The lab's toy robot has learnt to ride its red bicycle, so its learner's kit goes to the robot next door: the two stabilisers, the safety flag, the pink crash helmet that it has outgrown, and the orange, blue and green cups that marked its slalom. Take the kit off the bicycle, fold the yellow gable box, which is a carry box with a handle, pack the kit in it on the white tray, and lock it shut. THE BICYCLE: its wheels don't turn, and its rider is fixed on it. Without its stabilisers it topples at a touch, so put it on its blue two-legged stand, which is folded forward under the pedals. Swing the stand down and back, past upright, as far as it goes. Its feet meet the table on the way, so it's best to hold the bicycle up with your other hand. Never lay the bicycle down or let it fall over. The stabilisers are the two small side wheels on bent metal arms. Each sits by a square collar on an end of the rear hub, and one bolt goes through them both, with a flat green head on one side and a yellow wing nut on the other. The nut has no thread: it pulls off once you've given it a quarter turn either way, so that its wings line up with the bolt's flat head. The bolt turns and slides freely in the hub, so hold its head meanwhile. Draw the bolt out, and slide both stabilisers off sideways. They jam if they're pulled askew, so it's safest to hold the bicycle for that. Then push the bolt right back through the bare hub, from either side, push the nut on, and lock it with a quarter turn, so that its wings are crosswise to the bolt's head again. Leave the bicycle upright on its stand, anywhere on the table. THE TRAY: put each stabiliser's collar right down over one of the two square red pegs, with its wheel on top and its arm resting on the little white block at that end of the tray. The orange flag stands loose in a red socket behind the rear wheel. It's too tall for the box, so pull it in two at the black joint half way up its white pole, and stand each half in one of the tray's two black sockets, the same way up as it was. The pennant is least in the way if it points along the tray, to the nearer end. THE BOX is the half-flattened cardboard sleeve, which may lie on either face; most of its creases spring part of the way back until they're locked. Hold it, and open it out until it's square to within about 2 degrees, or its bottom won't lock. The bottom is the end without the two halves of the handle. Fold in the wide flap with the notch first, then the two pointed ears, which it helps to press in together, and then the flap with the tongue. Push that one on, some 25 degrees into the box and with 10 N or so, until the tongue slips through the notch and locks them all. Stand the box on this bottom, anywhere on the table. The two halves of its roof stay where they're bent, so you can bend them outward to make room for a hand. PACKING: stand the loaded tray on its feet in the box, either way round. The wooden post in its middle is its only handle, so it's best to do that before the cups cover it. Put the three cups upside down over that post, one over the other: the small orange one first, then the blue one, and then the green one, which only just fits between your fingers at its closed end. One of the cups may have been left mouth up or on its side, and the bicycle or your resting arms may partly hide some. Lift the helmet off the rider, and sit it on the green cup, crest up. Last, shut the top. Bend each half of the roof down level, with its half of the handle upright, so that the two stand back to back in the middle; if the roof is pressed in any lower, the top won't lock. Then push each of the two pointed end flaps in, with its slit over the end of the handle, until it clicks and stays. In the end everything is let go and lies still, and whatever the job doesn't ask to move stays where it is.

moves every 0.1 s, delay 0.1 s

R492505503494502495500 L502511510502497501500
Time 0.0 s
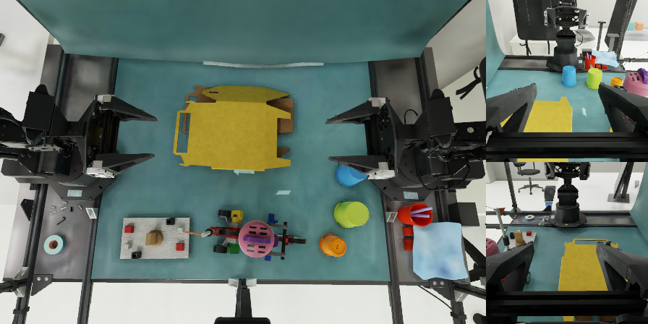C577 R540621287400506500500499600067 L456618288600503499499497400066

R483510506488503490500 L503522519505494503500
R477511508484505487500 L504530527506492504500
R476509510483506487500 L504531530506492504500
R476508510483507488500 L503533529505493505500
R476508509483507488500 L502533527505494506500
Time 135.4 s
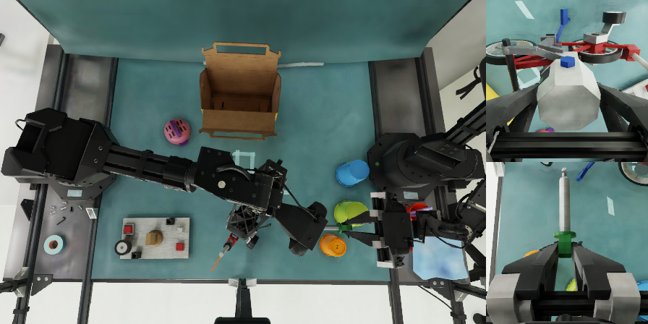C577 R558658245432573500502501600011 L504646260501600500437500422058

L500503499499536501490
L499503499499536501490
L499503499500537501490
L499503499500537501490
L499503499500537501490
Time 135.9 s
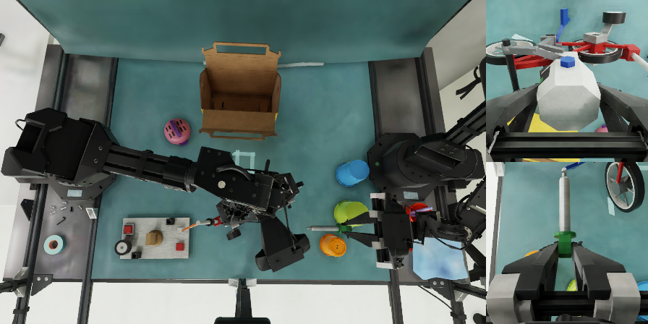C577 R557658244432573501502501600011 L505646260501600500404501471058

L499503499499537501490
L498503499499537501490
L498503499499536501490
L497503498500536501490
L497502498499537501490
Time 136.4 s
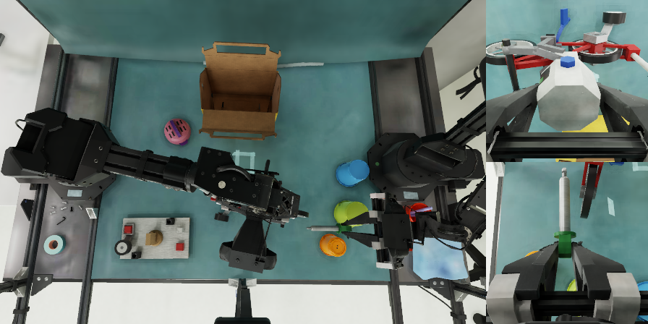C577 R557658244432573501502501600011 L505647260501600500405501530058

L497502499500537501490
L497501499499537501490
L497500499499537501490
R492509511501498502490 L497499499499533501490
R484516520502496505490 L497499499499529501490
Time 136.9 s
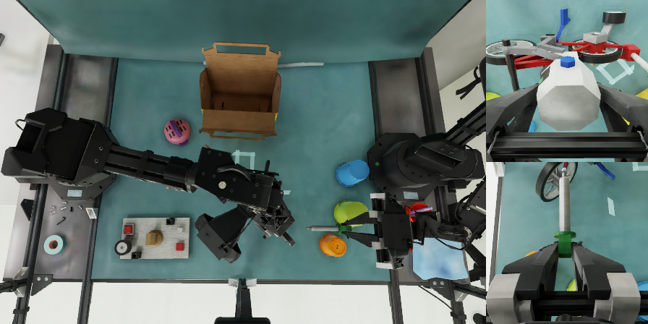C577 R557659244431572499500501600011 L506648260501600500438500578058

R481522528502497506490 L497499499499524501490
R481524531502498504490 L496500499500524501490
R481525531503498502490 L497500498499525501490
R482525531503499501490 L497499499499524501490
R483526531503500498490 L497499500499524501490
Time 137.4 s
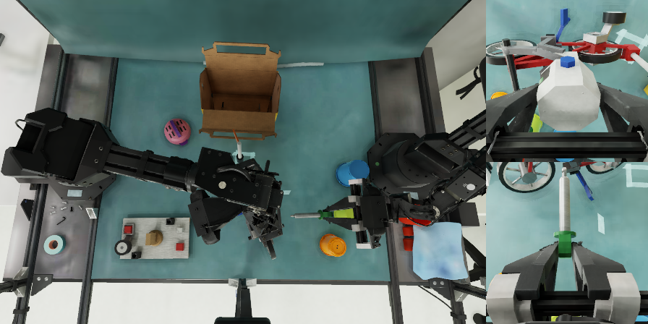C577 R547667255426567498497500600011 L506648260501600500474500596058

R483528531502501495490 L497499500500526501490
R484527531501502494490 L497499500500524501490
R485527531500503493490 L495499496499514501490
R487526527500502493490 L493499493499505501490
R489523524500502493490 L492499492
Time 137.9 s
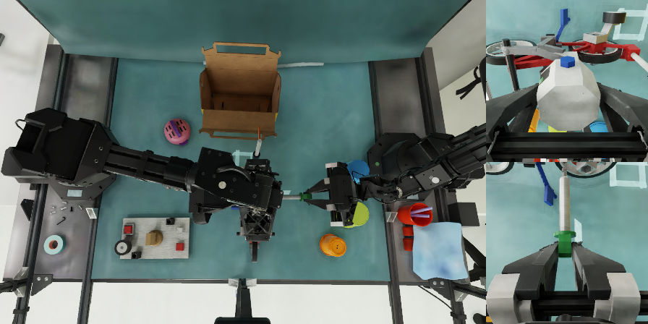C577 R539677266431572500499500600011 L505647260501600500501500600058

R493517515500501496490 L493500492
R495512508 L494500494
R496512503 L495506495
R497512503 L495509498
R497510504 L496511498
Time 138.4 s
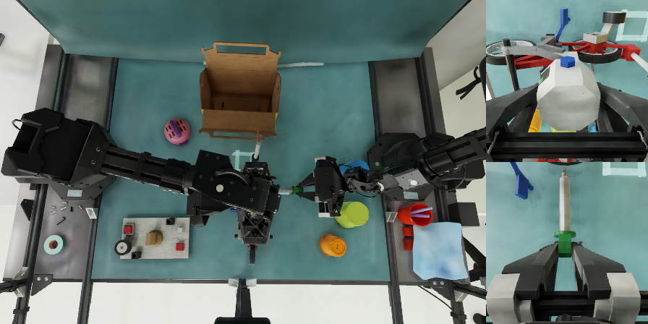C577 R536684269434575499500501600011 L505649259501600500502500600058

R498507505 L495509498
R499503505 L496507498
R500501505 L496507498
R500499505 L496508498
R500499505 L495509498
